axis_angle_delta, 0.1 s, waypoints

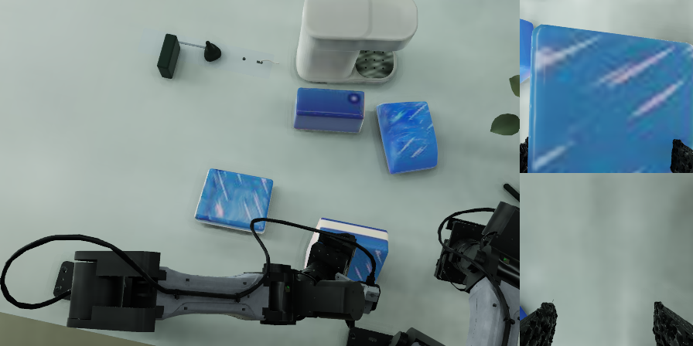R 218 -325 68, 26 4 -96, -96 3 -26, 63. L 152 -137 80, 52 -43 -74, -82 0 -58, 82. Camera 57 -2 1072, 21 5 -98, 22 -98 0

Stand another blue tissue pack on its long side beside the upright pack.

right position: 0.0 0.0 0.0; rotation: -0.31 0.73 0.61 0.5; gripper: 6.2
left position: -0.8 0.2 0.7; rotation: -0.04 -0.99 0.14 10.3; gripper: 8.2
